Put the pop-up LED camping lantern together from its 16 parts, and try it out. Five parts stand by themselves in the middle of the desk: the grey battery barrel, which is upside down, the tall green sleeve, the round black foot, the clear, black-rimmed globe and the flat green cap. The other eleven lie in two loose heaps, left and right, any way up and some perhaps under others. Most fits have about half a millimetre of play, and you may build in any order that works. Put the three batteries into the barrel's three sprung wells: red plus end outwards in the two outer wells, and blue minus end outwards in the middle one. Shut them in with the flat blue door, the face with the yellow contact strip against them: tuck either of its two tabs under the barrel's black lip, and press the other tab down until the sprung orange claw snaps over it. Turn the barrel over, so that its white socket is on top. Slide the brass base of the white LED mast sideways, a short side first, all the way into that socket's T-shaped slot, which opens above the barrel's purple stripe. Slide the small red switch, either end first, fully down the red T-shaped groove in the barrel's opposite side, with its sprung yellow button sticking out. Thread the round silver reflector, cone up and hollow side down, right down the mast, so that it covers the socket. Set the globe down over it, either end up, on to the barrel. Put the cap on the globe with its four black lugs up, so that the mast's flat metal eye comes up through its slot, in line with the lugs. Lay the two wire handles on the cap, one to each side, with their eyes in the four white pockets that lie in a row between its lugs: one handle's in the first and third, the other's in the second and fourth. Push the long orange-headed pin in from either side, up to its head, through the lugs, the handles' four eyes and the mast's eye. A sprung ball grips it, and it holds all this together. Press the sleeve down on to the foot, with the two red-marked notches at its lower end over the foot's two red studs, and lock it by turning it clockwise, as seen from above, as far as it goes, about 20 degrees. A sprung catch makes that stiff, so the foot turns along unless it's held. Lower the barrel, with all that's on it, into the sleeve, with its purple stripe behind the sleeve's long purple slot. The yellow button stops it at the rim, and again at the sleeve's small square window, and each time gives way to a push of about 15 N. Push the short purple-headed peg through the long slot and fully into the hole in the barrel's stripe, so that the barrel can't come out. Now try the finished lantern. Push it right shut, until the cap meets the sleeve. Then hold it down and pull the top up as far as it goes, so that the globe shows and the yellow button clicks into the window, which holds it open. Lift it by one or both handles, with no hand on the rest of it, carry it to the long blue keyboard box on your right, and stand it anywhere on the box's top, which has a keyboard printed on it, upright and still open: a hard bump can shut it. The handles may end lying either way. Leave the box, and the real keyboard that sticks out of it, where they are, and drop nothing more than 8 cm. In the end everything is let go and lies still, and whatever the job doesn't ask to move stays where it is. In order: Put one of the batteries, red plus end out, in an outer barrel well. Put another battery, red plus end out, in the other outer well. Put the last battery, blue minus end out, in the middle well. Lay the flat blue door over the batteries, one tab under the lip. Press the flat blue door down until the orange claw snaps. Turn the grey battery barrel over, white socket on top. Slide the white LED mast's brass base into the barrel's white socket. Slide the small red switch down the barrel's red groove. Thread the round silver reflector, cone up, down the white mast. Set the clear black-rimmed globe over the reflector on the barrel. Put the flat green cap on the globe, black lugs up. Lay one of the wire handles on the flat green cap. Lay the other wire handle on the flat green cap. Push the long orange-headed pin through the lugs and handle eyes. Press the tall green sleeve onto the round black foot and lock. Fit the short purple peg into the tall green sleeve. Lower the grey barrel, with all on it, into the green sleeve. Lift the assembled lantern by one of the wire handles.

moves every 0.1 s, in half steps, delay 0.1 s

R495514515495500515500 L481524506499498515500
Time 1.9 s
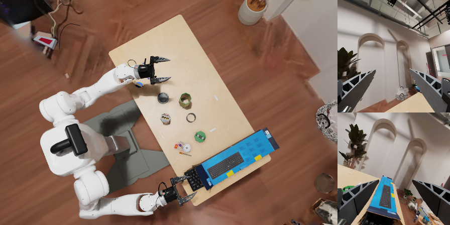C581 R539792199590493543536459416083e401797165 L504758347594466502504506400084e374806314

R487530530489500530500 L462548510496498531500
R488516528491496518500 L469532509498498521500
R488516528490496520500 L467530508498498521500
R486530533487498531500 L459548511497498532500
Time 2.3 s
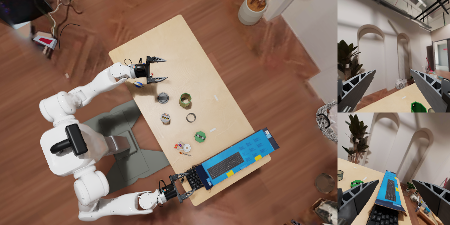C581 R537797203590509542543461418083e401796163 L499765348598482503504504400084e368805315

R488514528491498518500 L469530509500498522500
R488514528491498518500 L470532507498498521500
R487530531487498530500 L460546509496498531500
R490512529493496519500 L468532511498498521500
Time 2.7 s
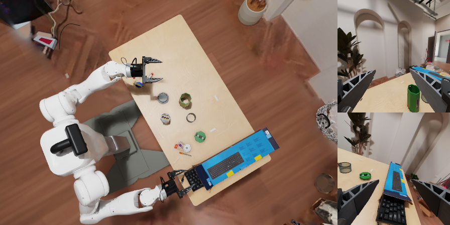C581 R535803208586530541550463421083e404795160 L492774350600502505504503400084e361803317

R492512530493498519500 L469528509501498521500
R486530533489498530500 L458548508497498532500
R492510530493496519500 L470530507498498521500
R491514527491498518500 L470530507498498521500
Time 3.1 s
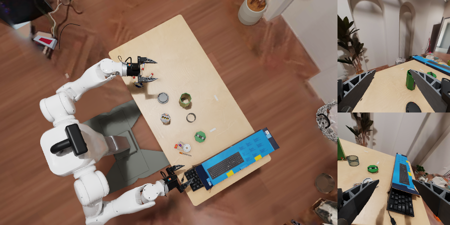C581 R533807213579547540557468424083e412794157 L485781352598520506506502400084e355800320

R486528533487498530500 L460546509496498531500
R492514530493496519500 L471528508498500521500
R495512529493496519500 L471530508498500521500e477474529
R487530531489498530500 L457548510497498532500e471466535
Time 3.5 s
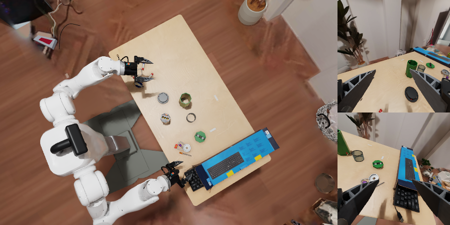C581 R530812218570561537562473427083e422793155 L478789353593536506506501400084e352798323

R494514526491498518500 L469532509500498522500
R487532518484500528500e616368420 L471530508500498522500
R478542527481498538500e635362449 L459546511497498532500
R487528516485498526500e601392472 L471528508499500520500e473454540
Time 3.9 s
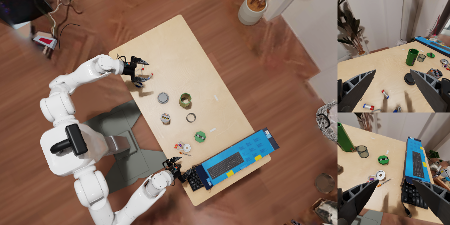C581 R528816224559573535567481428083e438779146 L471797354584554506508500400084e348792329

R490530515482500527500e597412497 L468536511499500524500
R488534523482498531500 L456552512496498534500
R494518517490498520500 L468538511501498525500
R496516516490500520500 L466540510501498525500
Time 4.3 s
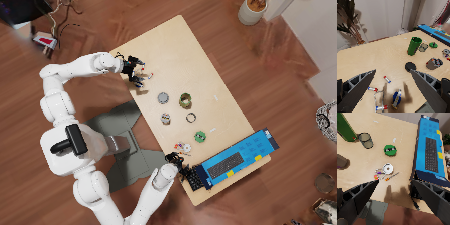C581 R525821229542586528571488430083e458763146 L465804357573568506509500400084e342778340

R486530529487498530500e578448541 L456552507496498534500e491406554
R496520518489498521500e560454532 L468536511499500524500e494416544
R494524517486500524500e565450544 L465538512499500524500
R490530524485500530500 L454552511496498534500
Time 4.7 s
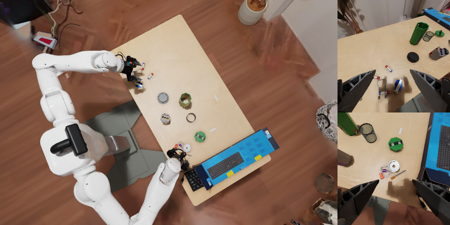C581 R523826234527593523573495432083e468756151 L458811358560580505510500400084e341764348

R494520521489498521500 L470534510499498524500e513430531
R504506504495500506500e525470521 L473526513501500521500e517430529
R504500497 L466534510499500524500
L467534513499498524500
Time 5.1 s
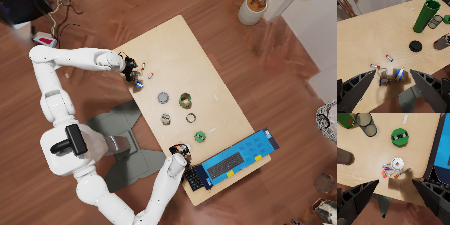C581 R522829237517597518573500432083e477749158 L451819359545589504510499401084e344753353

L485516508500498513500e516474513
L488510510500498509500
Re505484503 L487512509501500512500
Re505480503 L486516506499500511500
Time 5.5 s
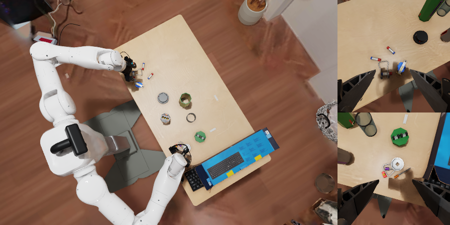C581 R522829237517597518573500432083e477748158 L446824360535594503511499401084e347748356

L491508509501498507500
L492508507501498507500
L490508506500500509500
L492506507500500509500
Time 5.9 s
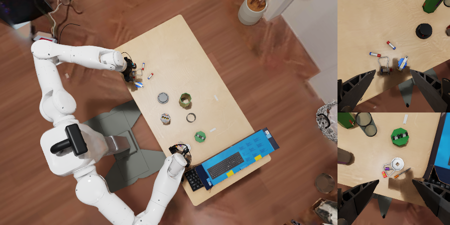C581 R522829237517597518573500432083e477746158 L444827360528596503512500401084e350746357

Re504480504 L494504508501498507500
Re506478505 L498500508
L502496505
L501496503
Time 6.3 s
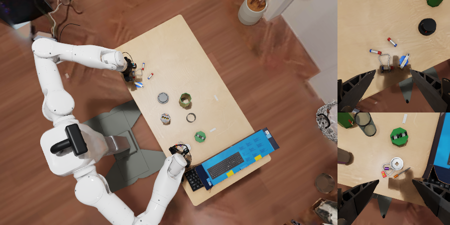C581 R522829236517597517573500431083e478744158 L443828361525597503512500401084e352744358

hold
hold
hold
hold
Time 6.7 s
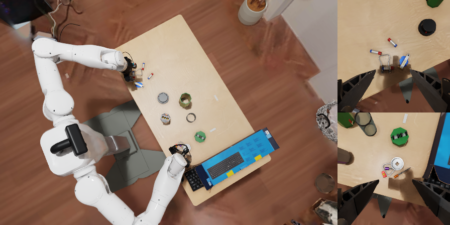C581 R522829236517597517573500432083e478744159 L443828361525597503512500401084e352743358

hold
hold
R497504505499516502460 L521520511502490492460
R493508510499530502460 L543538521502480483460
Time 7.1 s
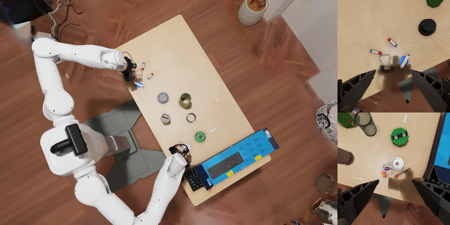C581 R522829237517597517571500430077e478743159 L444828362526596504514501401078e352744358

R494506508499520502468 L529534510499486488460
R494506508499522502488 L518542504500494496467
R495506511499534502500 L521556506500494496480
R491508513499536502500 L512544499499496497492
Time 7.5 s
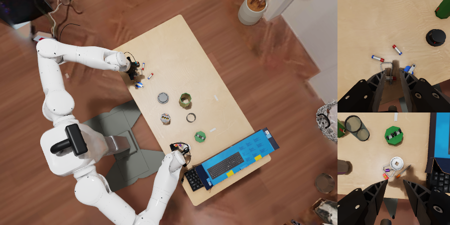C581 R521830238518597514559501419040e479744161 L449834365533594508523500403029e354746358

R489510513499536502500 L502518496
R490512511498536504500
R489512513498536504500
R492510512499538502500
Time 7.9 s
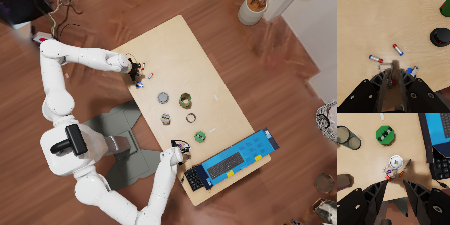C581 R519832241520598508531501405040e482745166 L451839365534594508525500403021e356749359

R491508513499538502500
R492508512498538504500 Le505492503
R491510513498538504500 Le505490503
R492510512499538502500
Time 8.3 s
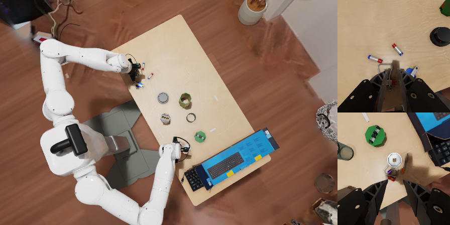C581 R517833244519598501503501400040e485746171 L451840365534594508524500403021e357748359

R491510513499536502500
R491510513499536502500
R493510514499538502500
R496514509499526502500
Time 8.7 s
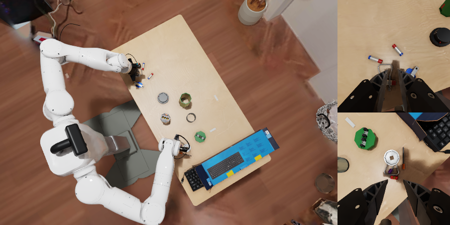C581 R515835247518598496475500403040e487749175 L451839365534594508524500403021e357748359

R498516504499512502500
R500518500499506502500
R500518500500504500500
R500516500500506500500
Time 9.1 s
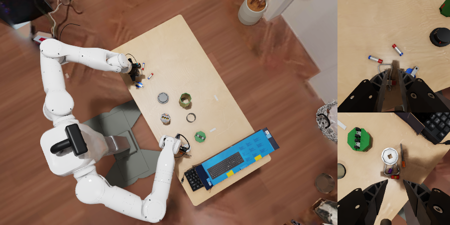C581 R515838248517598494466500406040e487750178 L451839365534594508524500403021e357748359

R501516498
R500514500499504502500
R499510497
R499504497
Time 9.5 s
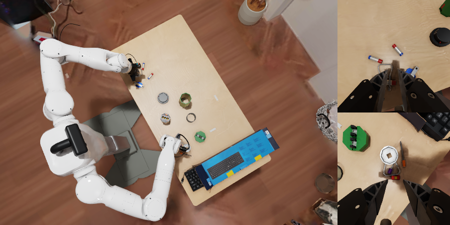C581 R515840248516598493463500407040e488751179 L451839365534594508524500403021e357748359

hold
hold
R501518494 L502516501
R500532491500502500500 L505530503499498502500
R498528490 L502528501
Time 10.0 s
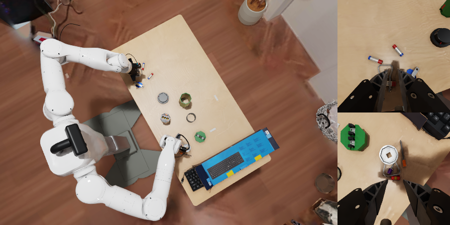C581 R515843248516599494463500407040e487752179 L451841366534594508525500403021e357748359

R501522494 L502524501
R503520495 L504522502
R501522494 L503522499
R499514497 L501514498
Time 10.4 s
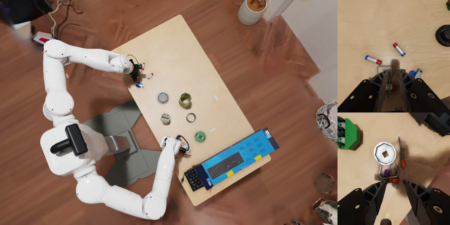C581 R515847247516599493462500408040e487754179 L452845366533594508525499403021e360750359

R501512498 L500514500
R503514499 L502516501
R502516496 L503518499
R501512498 L501514498
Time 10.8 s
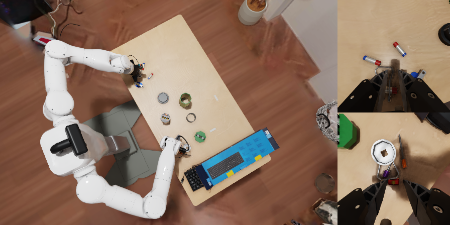C581 R515850246516599493462500408040e487755180 L453847366533594508525499403021e361751359

R501508498e496512498 L499508497
Re496512498 L498506499
R499500497 L501504498
R500498496
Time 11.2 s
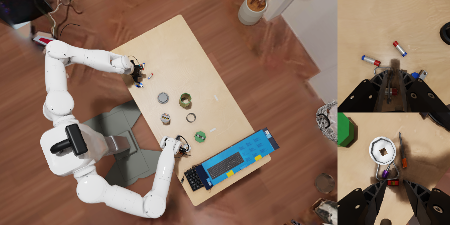C581 R515851246516599493462500407040e487757180 L453849366533594508525499403021e361752359

R501500494
R501500494
R500500496
hold
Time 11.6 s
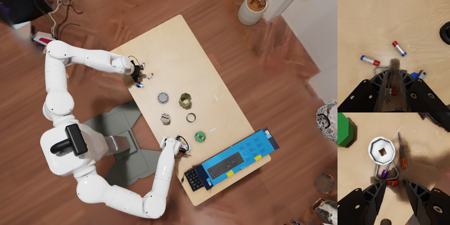C581 R515851246516599493462500407040e486757179 L453849366533594508525499403021e361752359

hold
R502500496
hold
hold
hold
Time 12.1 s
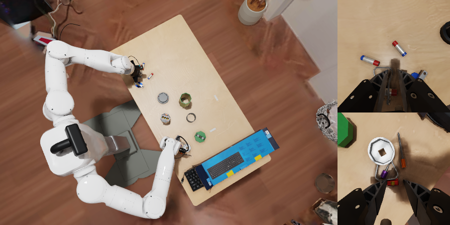C581 R515851246516599493462500407040e486757179 L453849366533594508525499403021e361752359

hold
R500500500500502500474 L500500500500498500479
R500500500500502500474 L500500500500498500479
R500500500500500500485 L501500498500500500491
R500500500500500500487
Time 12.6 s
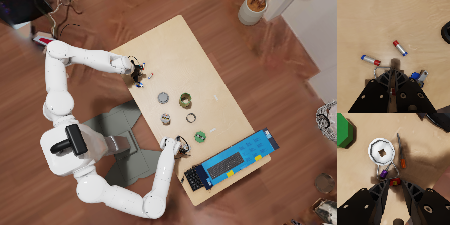C581 R515851246516598493462500408028e486757179 L452849366533594509526500403004e361752359

R500500500500500500487
R500500500500500500487
hold
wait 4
R500476500 L499474502
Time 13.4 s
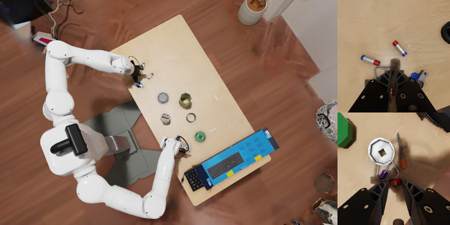C581 R515851246516599493462500408028e486756179 L453849366533594509525500403004e361752359

R500454500 L499450502
R483458516501510498490 L491456536513498502497
R462478526501520498490 L479480563521498506497
R461492525502514501490 L479496552517498506497
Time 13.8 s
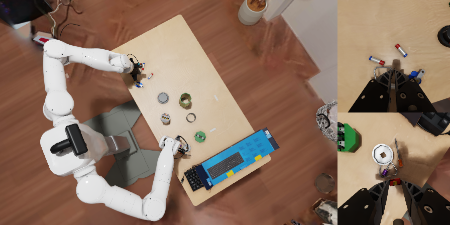C581 R513845246516598492456500410028e487755178 L451843369531594513526505403004e360750359

R468506520502510501490 L478502554519498507497
R471516517500512500490 L474504561522498509497
R471518517499510502490 L474506556519498507497
R484520510 L480510544515500505497
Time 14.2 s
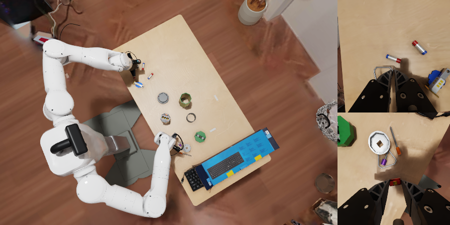C581 R507846250515598491448500415028e487757181 L447843380526593526526520405004e359750359

R495522502 L481516538511498505497
R498522499 L483516530509498504497
R499518502 L488514523507500504497
R499512502 L491510513
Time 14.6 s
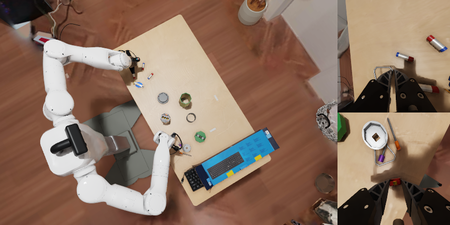C581 R505850251514598490447500415028e487758182 L444845387524591534526528407004e359750359

R499504502 L496512504
L497514501
L497518501
L496518503
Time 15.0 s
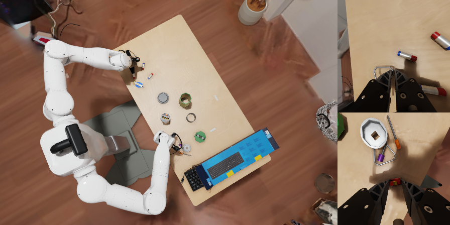C581 R505850251514598490447499415028e487759183 L444847388523591535525529408004e360751359

L497518501
L497512501
L497506501
L496502503
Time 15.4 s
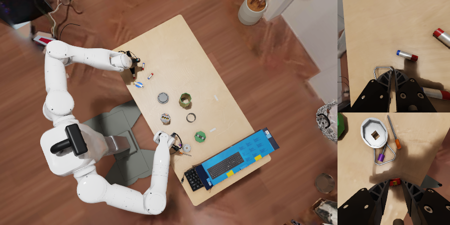C581 R505850251514598490447499415028e487759183 L444850388523591534525529408004e361752359

hold
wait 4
R500500500500500500514 L500500500502500501518
R500500500500500500508 L500500500502500501518
R500500500500500500505 L501500498500500500514
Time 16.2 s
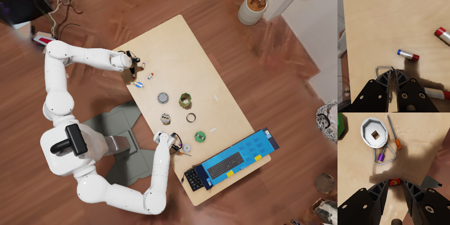C581 R505850251514598490447499415029e487759183 L443850388523591535525529408007e361752359

hold
hold
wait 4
R500470500501498498500 L500470500
R499440502503496499500 L499442497
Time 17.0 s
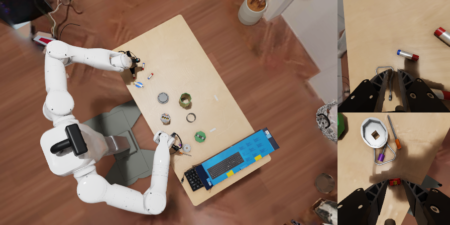C581 R505850251514598490447499415036e487759183 L443850388523591535525529408020e361752359

R504446506508482493500 L506440479496514500500
R504470509511470487500 L508458453489528504500
R499490506511466487500 L507474441487532507500
R498494508511466487500 L507480441487532507500
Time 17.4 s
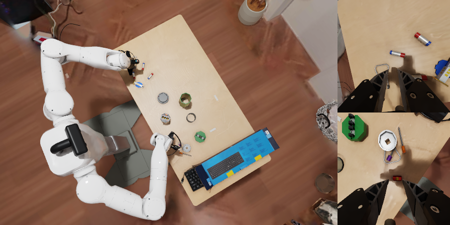C581 R505842253521598498462507408036e486755178 L443841380524594526512524404020e357748359

R499496506511468487500 L505484440487532507500
R499496506511466487500 L504484439487532507500
R500496504511466487500 L504484437487534507500
R499496506511468487500 L504484439487534507500
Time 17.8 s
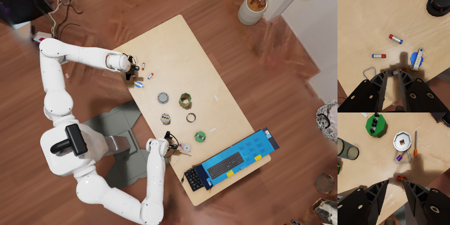C581 R506841255529595513487517402036e484753172 L444838367522597511487514402020e357746359

R499496506511468487500 L506484438485532508500
R499496506511466487500 L507484436485532508500
R500496504509466487500 L510506453491526504500
R500496504509468487500 L510530467495518502500
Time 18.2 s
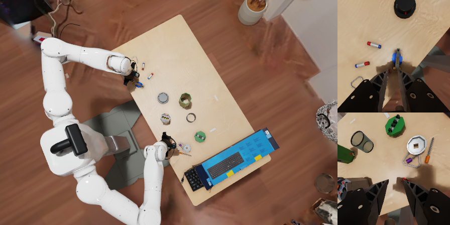C581 R506840257533590528514525404036e481752166 L445837354517598496464503407020e360746360

R500498504511468487500 L502526483496508503500
R500498504510466489500e478502469 L498510495
R500498504510466489500e479504471
R504496506511468487500 Le505488503
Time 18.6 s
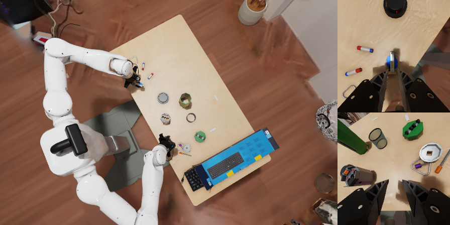C581 R505839260532584544541529414036e478751160 L446840350516598493459500409020e363748360

R504498504511468487500 Le505486503
R501500503511468487500 L504496506
R502500501511468487500 L503498504
R502500501508468488500
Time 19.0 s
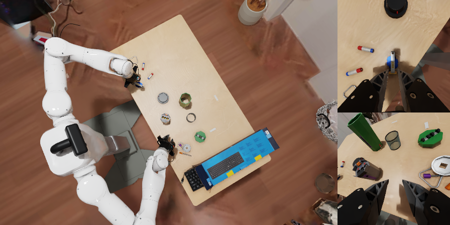C581 R505838262527577558564531430036e475750157 L446840351516598493459500409020e363746361

R504500502508468488500
R504498504511468487500
R507498504511468487500
R507498504511468487500
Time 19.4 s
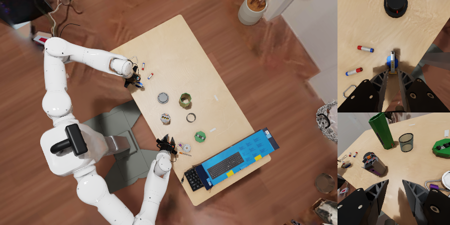C581 R505838264517570569582530450036e474750155 L445840351516598493459500409020e363746361

R506496505512468486500
R503496508512468486500
R504496509509468487500
R504496509509466487500e505516512 Le505488503
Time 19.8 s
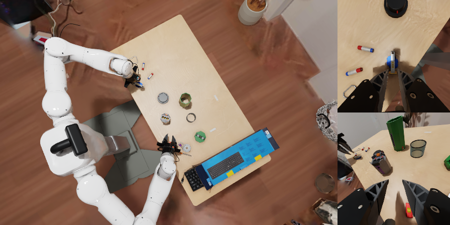C581 R505837265505563577594524474036e475751156 L446840351516598493459500409020e363746361

R504496509512466486500e506518514 Le505486503
R504498509513468488500
R504498509511468487500
R504498509511466487500
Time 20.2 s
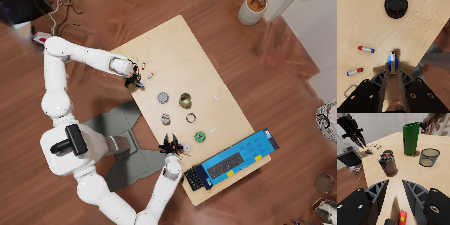C581 R505837267490557582599516501036e477753160 L446840351516598493459501409020e364745361

R506496510512466486500
R506496510512468486500
R504496511509466487500
R504496511509466487500
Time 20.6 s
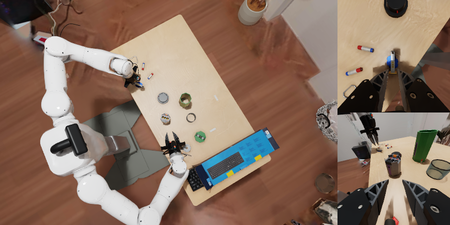C581 R504836269475552582596506526036e481755166 L445840351516599493459500409020e364744361

R507496508506482492500
R508498502e498510504
R502498501
hold
